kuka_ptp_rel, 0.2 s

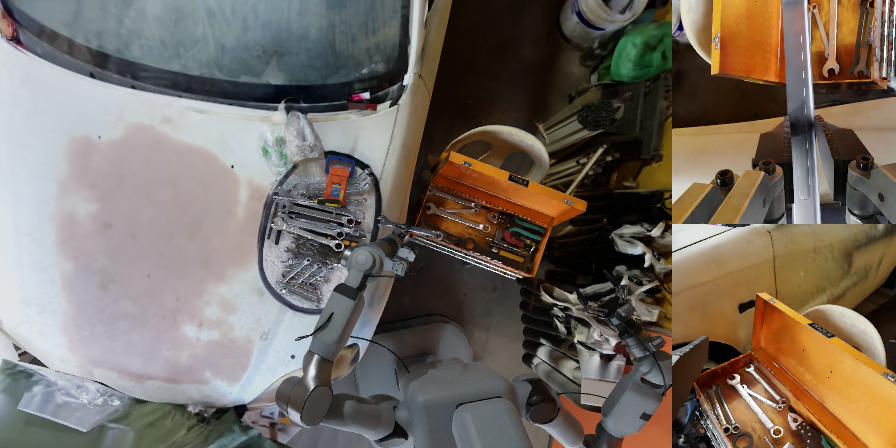R joints -124 55 121 119 66 -33 -56, 300 -457 132, 90 35 -26, 36 -93 -1, 100. L joints 99 53 -73 -94 -58 -4 47, 537 50 101, 29 -52 -80, -78 36 -52, 15. Camera 514 274 1492, 5 -1 -100, -16 -99 0

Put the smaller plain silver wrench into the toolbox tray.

L: PTP_REL {A1 1.39, A2 2.19, A3 -1.19, A4 -1.46, A5 -0.24, A6 1.13, A7 -3.72}
L: GRIP(0.0)
